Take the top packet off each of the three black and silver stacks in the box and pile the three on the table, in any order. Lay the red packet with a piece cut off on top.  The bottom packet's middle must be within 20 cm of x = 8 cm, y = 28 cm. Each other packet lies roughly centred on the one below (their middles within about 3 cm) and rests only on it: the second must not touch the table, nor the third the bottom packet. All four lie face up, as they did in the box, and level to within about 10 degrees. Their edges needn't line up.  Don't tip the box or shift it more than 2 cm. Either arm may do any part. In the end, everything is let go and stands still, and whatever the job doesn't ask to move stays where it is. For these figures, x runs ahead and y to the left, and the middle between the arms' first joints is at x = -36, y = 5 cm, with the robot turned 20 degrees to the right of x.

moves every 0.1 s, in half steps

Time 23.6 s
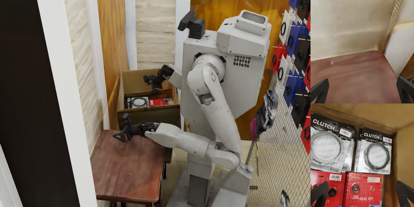C534 R491795720445581522482463591089e607793659 L448792605412535534536499593089e598784552

R493488505502496499460 L500498478500496500500
R488476507502492499460 L500494461500494500500
R476460516505482496461e456506535 L503494437500488500500
R468446521510474494482e441506553 L504490428500484500500
R459442527512466493500 L504488423502482499500e522486480
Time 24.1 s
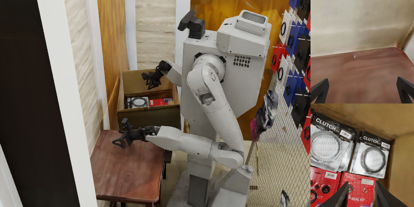C534 R487789722447583515467463587035e601793668 L447792591410536524526500597089e601782551

R457446528513458490500 L505488425502484499500e518486476
R460458535516454487500 L505488425500486500500
R460464535517452489500 L503488419498484501500
R462472530516450487500 L504488423501484502500
R465480527516450487500e479464637 L505490425501484502500e514490486
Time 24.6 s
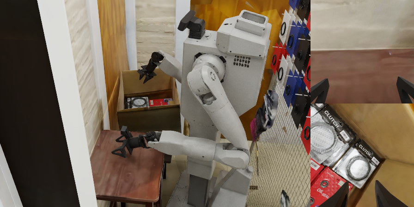C534 R477781727452588502431461561035e590790695 L448790569407536510511501599089e605780548

R466482528516452487500e486454643 L504492423502482499500e510490483
R469486531518446484500e484444646 L503490426500484500500
R471490535519442482500e478438640 L500486423498484501500
R469488536521440483500e472432631 L500488425500484500500
R473486536521440483500e472428621 L503490430502486499500
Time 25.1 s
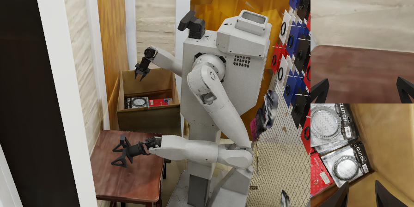C534 R470781729464593493408466520035e586780721 L448788547407537496496501600089e607778545

R479488534519442484500e471428606 L503492437502486499500e503496490
R484488530518448484500 L503496454500490500500e503496486
R487488527516452487500 L502496467500494500500
R489492515514450486500e476436570 L499496477
R491494506514450486500e480428575 L499496486501498502500
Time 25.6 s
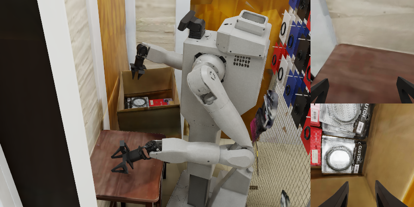C534 R467782730481598489407479470035e579766739 L449788536408537488487501599089e608777544

R499490520516450485500e480428570
R498478533515456488500 L500500504
R495484521512460491500 L500498504e499496486
R497498510510462492500e483440545 L500498504e500496485
R500512511509466490500e488446539 L500498504
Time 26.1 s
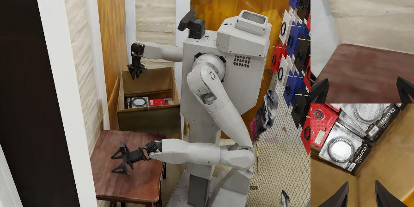C534 R467782732495600493425491435035e574752751 L449788534408537488487501599089e608777542

R500518517509468490500 L498496505
R494522524508472493500 L498498505
R494540513508472493500e486474514 L498498505
R497562508505472491500e487474516 L498498505
R497568514505474491500 L498496505
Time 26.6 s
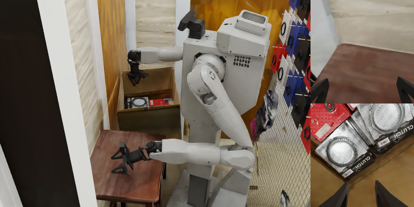C534 R467793732504600496443499418035e572746755 L449788534408537488487501599089e608777542

R492568529507480495500 L498496505
R491584516504480494500e485500495 L500498504
R494594500502480493500e480494497 L500498504
R496594506502484495500 L500496504
R490578519504488499500 L498496505
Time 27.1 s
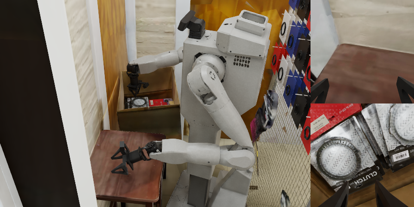C534 R468820735510599499458504409035e568745754 L449788534408537488487501599089e608777542

R484560526506488498500 L498496505
R477542535508494503500e461460511 L498496505
R476540533509498505500e472482500 L500498504
R486536518507504506500 L500498504
R496538500504508505500 L500498504
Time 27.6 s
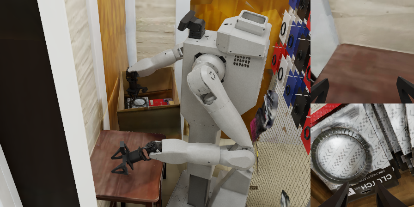C534 R464830743507600504459507409035e562739756 L449788534408537488487501599089e608777542

R503534492504508505500 L500496504
R504530494504508505500e497492503 L500498504
R504518499502506506500e495482509
R495502504504504505500
R484486508504504505500
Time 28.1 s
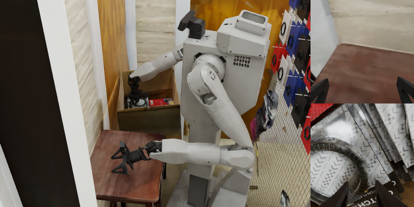C534 R466838740505600505453506412035e562739756 L449788535408537488487501599089e608777542

R491488506
hold
hold
hold
R503506497
R507512495
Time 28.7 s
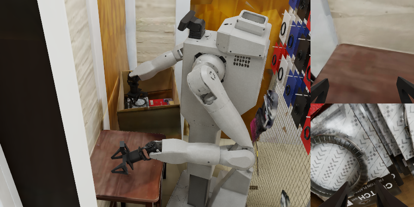C534 R464836741503600506453507412035e561739756 L449788535408537488487501599089e608777542

R507514495
R506512493500498500500e493490503
R508514493e491486506
R501510497
R489502500
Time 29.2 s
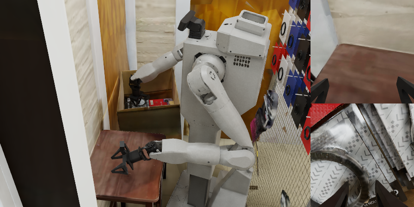C534 R468841740505600506454508412035e561738756 L449788535408537488487501599089e608777542

R490506502
R494506502
R497508497
R496508495
R497510497e488496498
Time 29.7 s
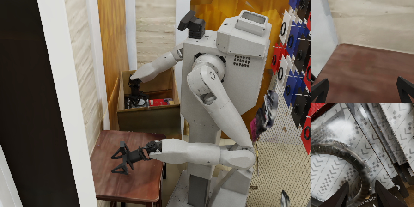C534 R466842741503600506453507412035e560738756 L449788535408537488487501599089e608777542

R497512497e488496498
R497510499
R497510497
R500500500
R500500500
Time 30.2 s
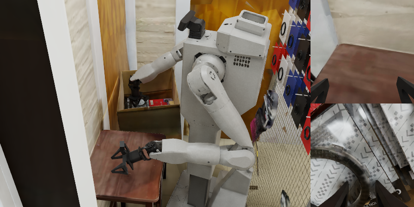C534 R466843741503600506453507412035e559738756 L449788535408537488487501599089e608777542

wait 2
R499498498
R499496498
R499498498500500500465
R500500500499500498465
R501500502500500500480
R501500502500500500488
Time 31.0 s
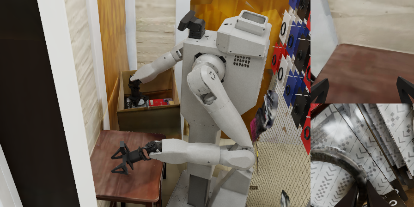C534 R466843740503600506453507412012e559738756 L449788535408537488487501599089e608777542

R500500500500500500489
R501500502502500499489
R501490497
R502480495
R508470482
R508460477
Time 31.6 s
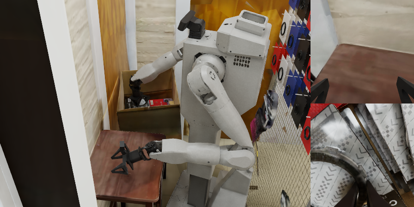C534 R469841737505600506454508412012e561737757 L449788535408537488487501599089e608777542

R509452468
R511448463
R506464478
R499484496
R497494508
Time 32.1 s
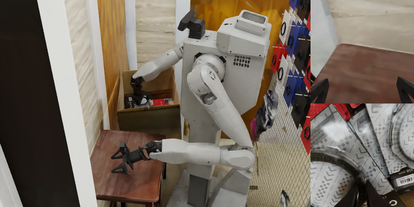C534 R471834730504600505454507412012e563735759 L449788535408537488487501599089e608777542

R497494508
R497494508
R497494508
R496494506
R496494506
R495496504
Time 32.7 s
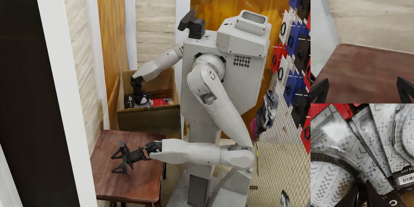C534 R471834731504600506453507412012e564734759 L449788535408537488487501599089e608777542

hold
hold
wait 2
R503484486
R506466472
R509438451
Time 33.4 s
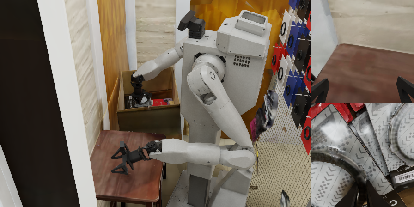C534 R472829729505600507453509412012e564733760 L449788535408537488487501599089e608777542

R508422439
R509408430
R511402425496498501490
R514398421
R514398421e498486505
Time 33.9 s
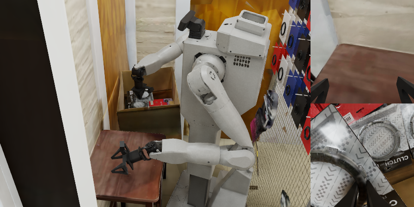C534 R475806711505600506453508412012e564727763 L449788535408537488487501599089e608777542

R515398423497500503490e493488503
R519404417
R522408414
R517410412498498501490
R506414395495496504490
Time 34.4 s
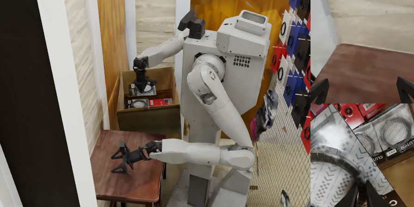C534 R480782692504600505452506413012e558723762 L449788535408537488487501599089e608777542

R506424384495496504490e427466479
R507446375e412466468
R503450370e401472457
R494462360497494503490
R494480358496494501490
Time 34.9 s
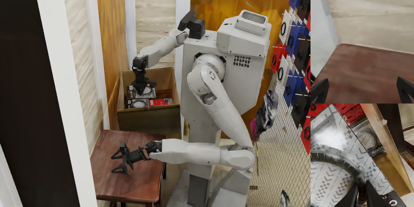C534 R479770663501600503452503412012e538718753 L449788535408537488487501599089e608777542

R499496361e400492426
R499502361497498499490e399484417
R496498358
R489490352497496503490e404488398
R494496348e407488388
